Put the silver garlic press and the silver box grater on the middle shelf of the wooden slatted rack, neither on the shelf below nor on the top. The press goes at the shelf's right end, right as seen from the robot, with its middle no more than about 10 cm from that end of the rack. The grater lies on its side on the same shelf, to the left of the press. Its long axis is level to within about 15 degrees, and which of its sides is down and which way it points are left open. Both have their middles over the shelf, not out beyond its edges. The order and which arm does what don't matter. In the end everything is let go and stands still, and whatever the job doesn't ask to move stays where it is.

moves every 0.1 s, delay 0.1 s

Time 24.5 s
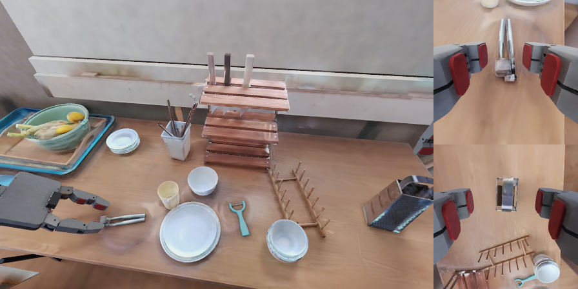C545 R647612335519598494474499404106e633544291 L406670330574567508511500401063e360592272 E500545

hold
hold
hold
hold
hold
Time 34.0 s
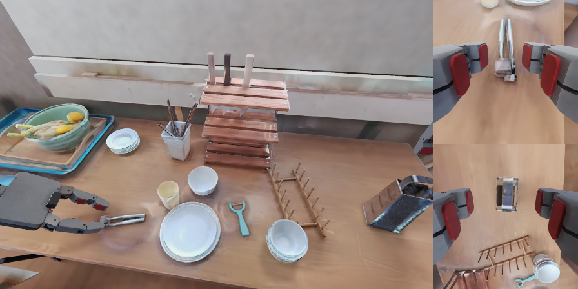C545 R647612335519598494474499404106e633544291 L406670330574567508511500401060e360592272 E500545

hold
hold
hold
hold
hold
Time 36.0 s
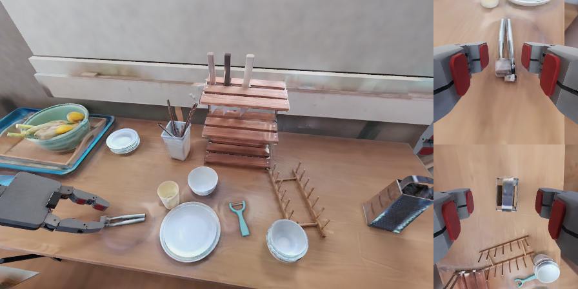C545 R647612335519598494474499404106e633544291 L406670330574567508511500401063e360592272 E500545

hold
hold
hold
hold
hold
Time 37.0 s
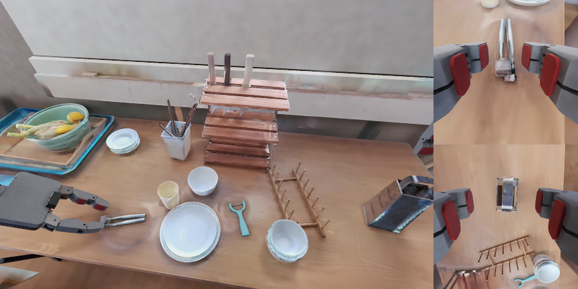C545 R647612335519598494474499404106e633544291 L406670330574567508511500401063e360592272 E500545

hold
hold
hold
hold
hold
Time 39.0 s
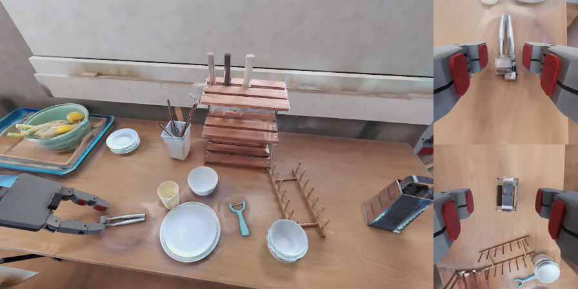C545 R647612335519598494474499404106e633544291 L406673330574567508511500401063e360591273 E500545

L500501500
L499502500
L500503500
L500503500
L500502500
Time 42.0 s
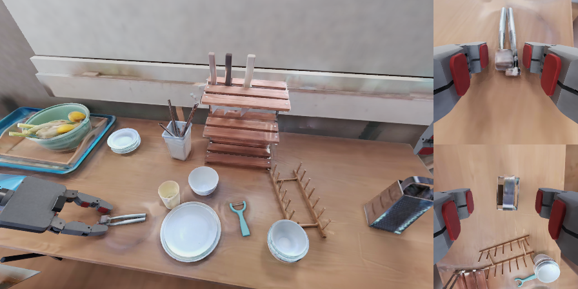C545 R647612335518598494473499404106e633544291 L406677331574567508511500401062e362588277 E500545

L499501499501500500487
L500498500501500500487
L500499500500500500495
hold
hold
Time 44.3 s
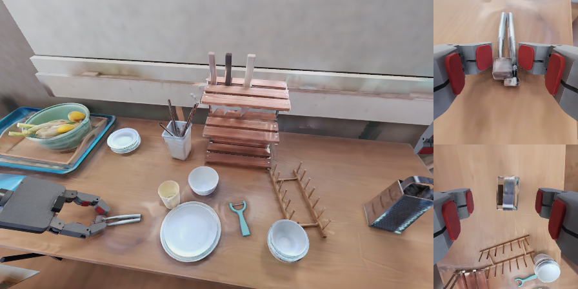C545 R650605335519598494473499404106e635537291 L408670331574567509511501401021e363583275 E500545

hold
hold
L500500500500500500506
hold
hold
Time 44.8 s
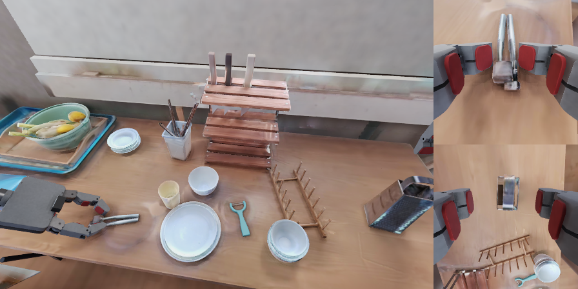C545 R650605335518598494473499404106e635537291 L408670331574567509511501401025e363582276 E500545

hold
hold
hold
hold
hold
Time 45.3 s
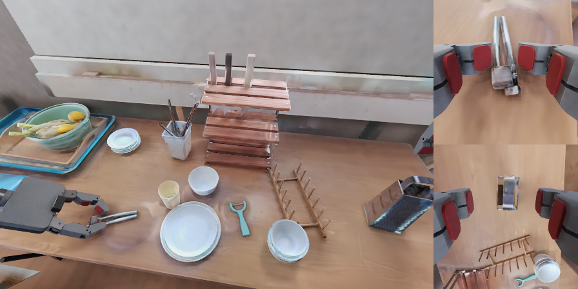C545 R650605335519598494473499404106e635537291 L408670331574567509511501401024e363582276 E500545

hold
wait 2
L500502500
L500503500
L500500500
L500500500
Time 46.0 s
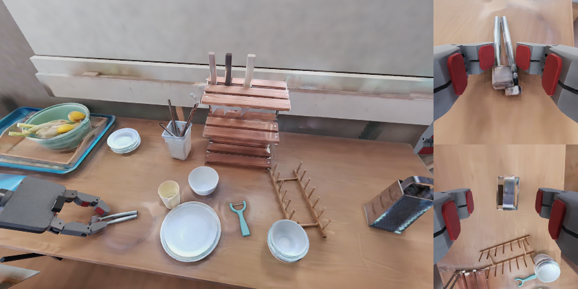C545 R650605335519598494473499404106e635537291 L408670331574566509511501401024e363582276 E500545

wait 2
R500506500 L500497500
R500512500 L500494500
R500510499 L500495499
R501510499 L500493500
R500513500 L500490500
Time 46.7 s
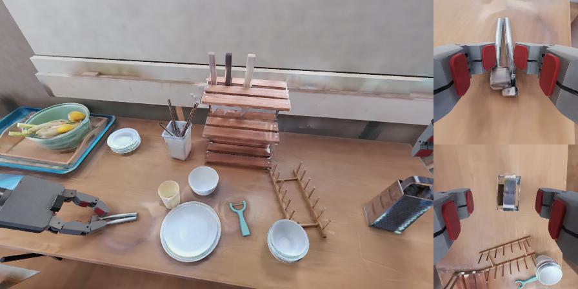C545 R650609335519598495473500404106e636541291 L408668331574567509511501401024e363584274 E500545

R500511499 L500492500
R500511499 L500493501
R501513500 L500491501
R501510499 L500493501
R500507499 L502493503500497500500
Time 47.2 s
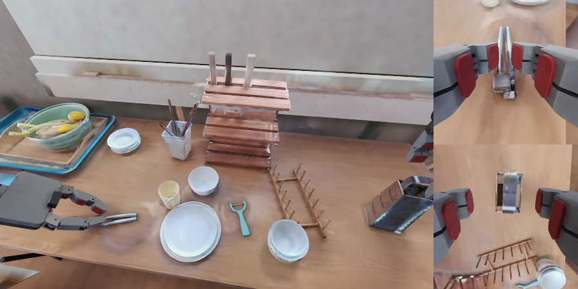C545 R650615335519598495473500404106e638546291 L408663331574567509511501401024e362586271 E500545

R500508500 L504490505500496500500e498513487
R500509499 L503490505501496500500
R500508499 L504489507501496500500
R500505500 L502494503
R500504500 L503495504500497500500
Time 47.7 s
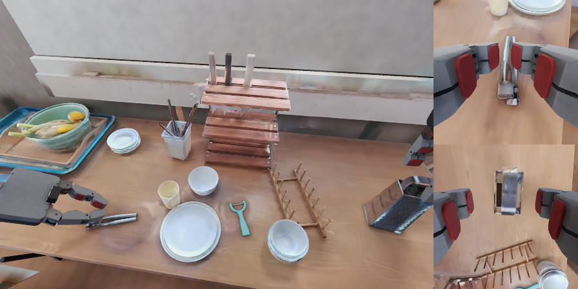C545 R650618335519598494473500404106e640549291 L410658334573567514518502402023e361590266 E500545

R500505500 L505493508500494500500
R500507500 L506492509500494499500
R500507499 L506493508500494499500
R501506499 L506492509500494500500
R501504500 L504495506500496500500
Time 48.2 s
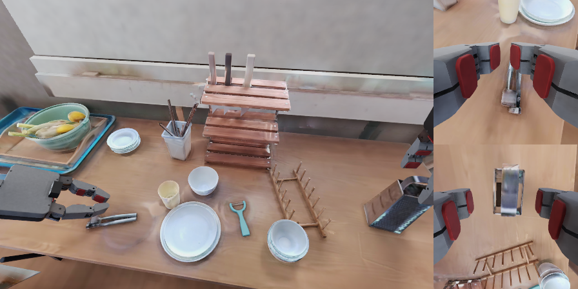C545 R650621335519598494473500404106e640551290 L413654338572566522529501404022e362594263 E500545

R500505500 L504495507500496500500
R500506500 L506493509500494500500
R500506499 L507493510501493500500
R500506499 L507494510501494500500
R500506500 L507494509500494500500
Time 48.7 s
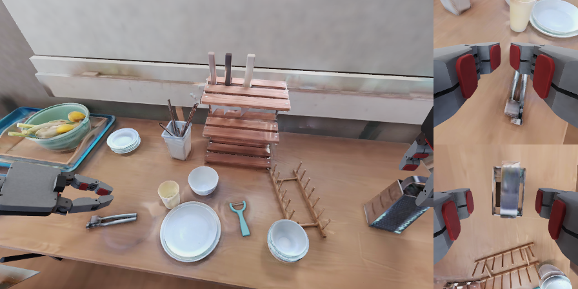C545 R649624335519598494474499404106e641553290 L415650343569566530538502408024e364598260 E500545

R500505500 L505494508500495500500
R500505500 L506494508500495499500
R500506500 L506493510500494499500
R500506499 L507493510500493500500
R501506499 L507493510501493500500
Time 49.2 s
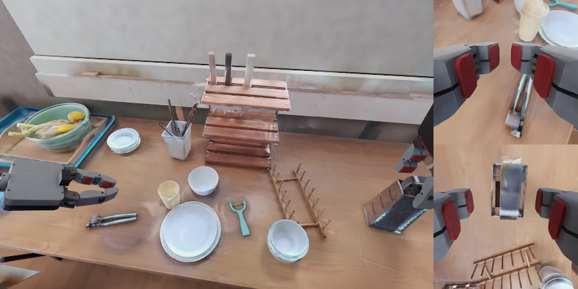C545 R649627335519598494474499404106e641555290 L418646349565566538549501413024e367602258 E500545

R501507500 L507493509501494500500
R500505500 L505495507500495500500
R500505499 L506494508500495500500
R500506500 L507493510500494500500
R500506500 L507493510500494500500
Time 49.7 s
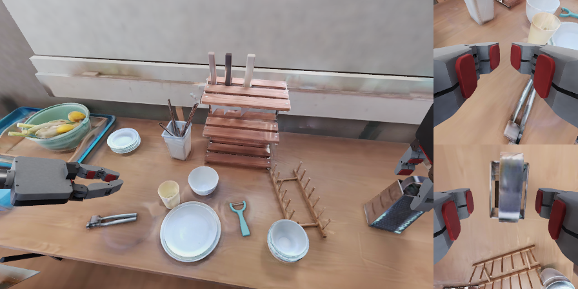C545 R649630335518598494474499404106e642557289 L421643354561566545559501419022e371605257 E500545

R500506499 L507493509500494499500
R500506499 L507494509501495499500
R500505500 L506495508501495500500
R500503500 L504497504500497500500
R500503500 L504497504500498500500
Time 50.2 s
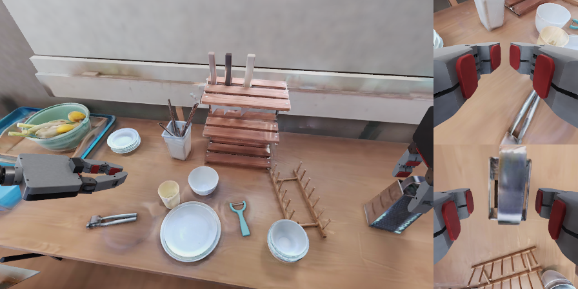C545 R649632335518598494474499404106e643559289 L424640358557565551566501425023e374607258 E500545

R501504500 L503496506500496500500
R501505499 L504496506500496500500
R500505499 L504496505500497500500
R500504500 L504496504500497500500
R500503500 L503497504e511504504
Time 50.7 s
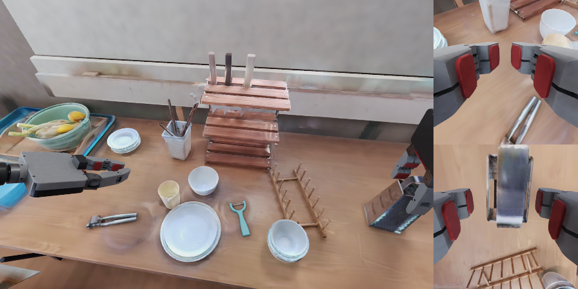C545 R649634335518598494474500404106e643560288 L426638361553565554571501430024e377608259 E500545

R500503499 L503498504500498500500e512504504
R500503499 L503496504
R500503500 L503497503500498500500
R500503500 L502498503
L502499501
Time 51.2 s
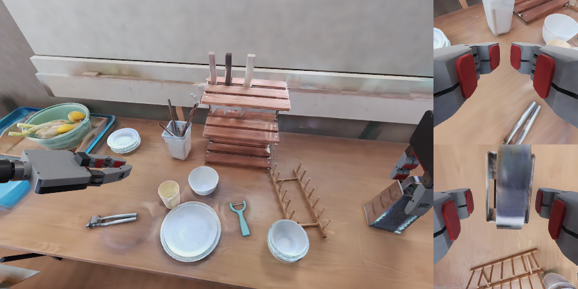C545 R649635334518598494474499404106e643561288 L427637362551565556573501432022e381609261 E500545

R500502500 L501500501500499500500
R500503500 L501500502e508503500
R501503499 L501499502500499500500
R501503500 L501498502
R500503500 L501499501
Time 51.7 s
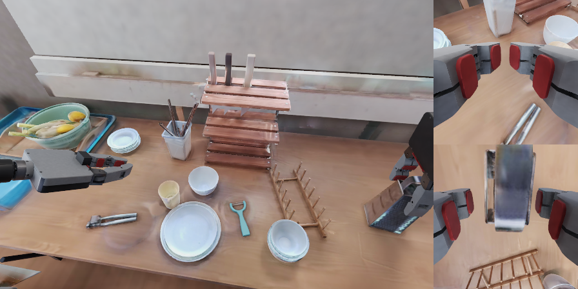C545 R650637335518598495474500404106e643561288 L427636363550565557574501433024e382610262 E500545

R500502500 L501499501500499499500
R500502499
R500503499 L501500501
R500503500 L501500501500499500500e509503502
R500503500 L501499501e510503502
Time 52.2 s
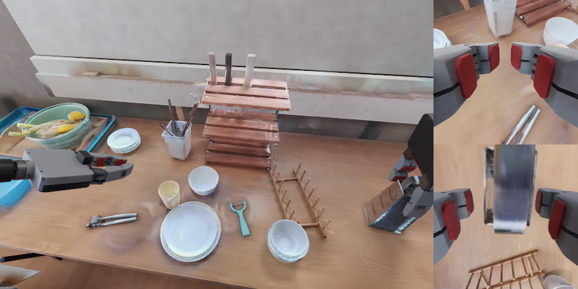C545 R649638334518598494473499404106e644562288 L428636363550565557575501434024e383610262 E500545

R500503500 L502498502
R500503499 L501499502500499500500
R500502500
R501501500
hold
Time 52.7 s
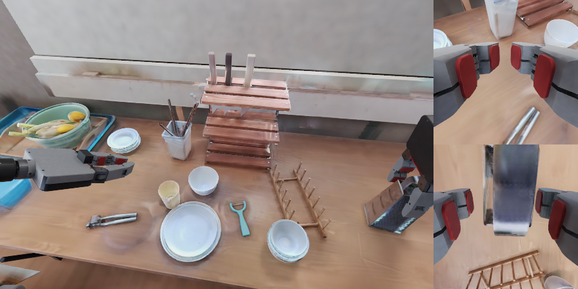C545 R649639334518598495473500404106e644563287 L428635364550565558576501434022e385610263 E500545

hold
hold
hold
hold
hold
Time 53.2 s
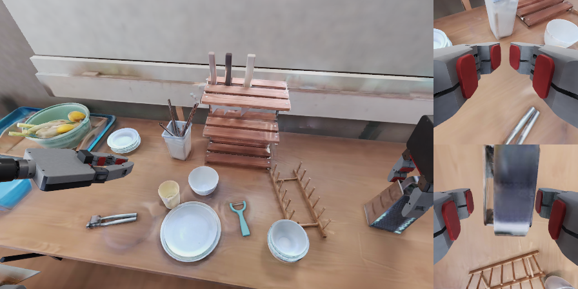C545 R649639334518598495473500404106e644563287 L428635364550565558576501435023e386610263 E500545

hold
hold
hold
hold
hold
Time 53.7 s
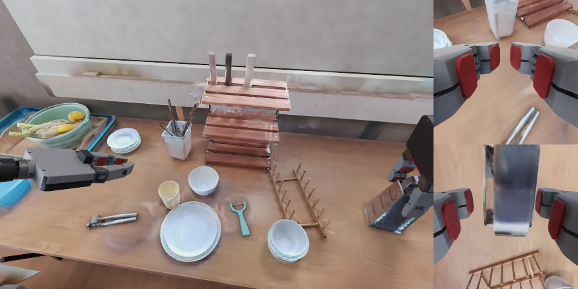C545 R649639334518598495473500404106e644563287 L428635364550565558576501435024e386610263 E500545

hold
hold
hold
hold
hold
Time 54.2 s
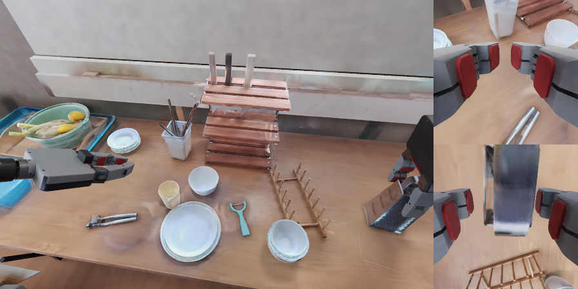C545 R649639334518598495473500404106e644563287 L428635364550565558576501435024e386610263 E500545

hold
hold
hold
hold
hold
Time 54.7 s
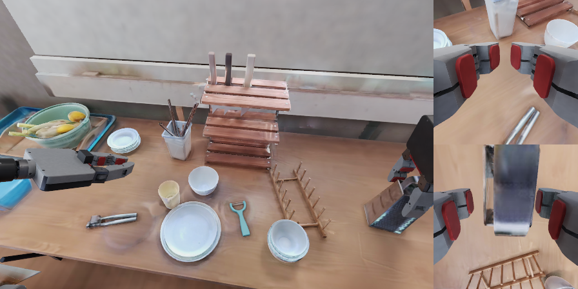C545 R649639334518598495473500404106e644563287 L428635364550565558576501435022e386610263 E500545

hold
hold
hold
hold
hold
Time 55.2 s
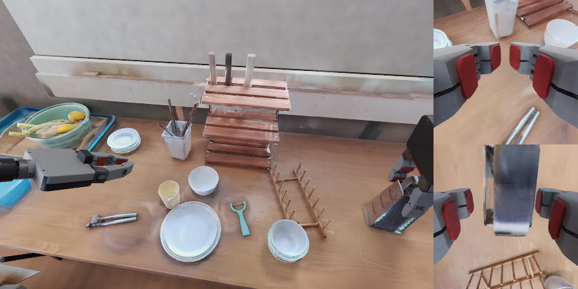C545 R649639334518598495473500404106e644563287 L428635364550565558576501435024e386610263 E500545

hold
hold
hold
hold
hold
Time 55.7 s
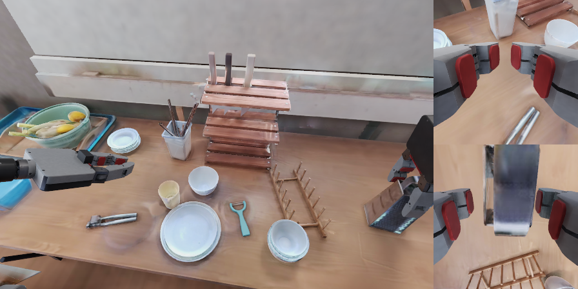C545 R649639334518598495473500404106e644563287 L428635364550565558576501435024e386610263 E500545

hold
hold
hold
hold
hold
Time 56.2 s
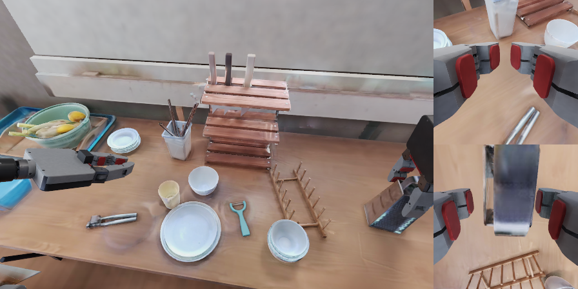C545 R649639334518598495473500404106e644563287 L428635364550565558576501435022e386610263 E500545

hold
hold
hold
hold
hold
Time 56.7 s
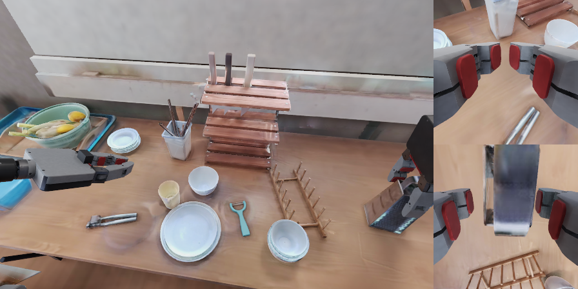C545 R649639334518598495473500404106e644563287 L428635364550565558576501435025e386610263 E500545

hold
hold
hold
hold
hold
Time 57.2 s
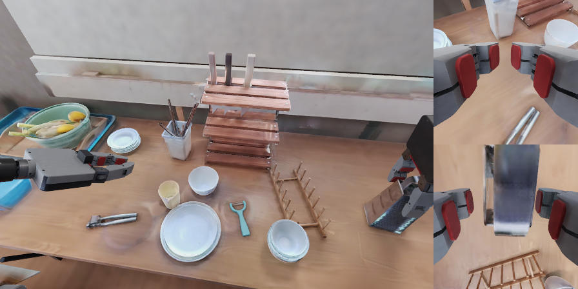C545 R649639334518598495473500404106e644563287 L428635364550565558576501435024e386610263 E500545

hold
hold
hold
hold
hold
